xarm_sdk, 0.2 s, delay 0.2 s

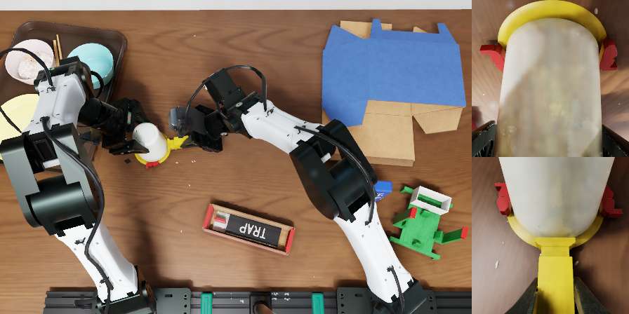R 371 178 19, -11 74 -66, 99 12 -3, 20. L 361 262 74, -1 -55 -84, 100 0 -1, 64. Camera 18 52 908, 33 1 -94, 0 -100 -1
right.set_servo_cartesian([370.7, 178.4, 19.2, -177.7, -48.8, 95.3])
right.set_gripper_position(191)
left.set_servo_cartesian([361.4, 261.7, 74.3, -179.0, 33.1, 90.8])
left.set_gripper_position(604)

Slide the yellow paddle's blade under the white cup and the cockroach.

right.set_servo_cartesian([371.4, 176.0, 12.4, -177.1, -47.7, 94.0])
right.set_gripper_position(556)
left.set_servo_cartesian([360.0, 261.8, 71.4, -178.7, 33.0, 90.9])
left.set_gripper_position(833)
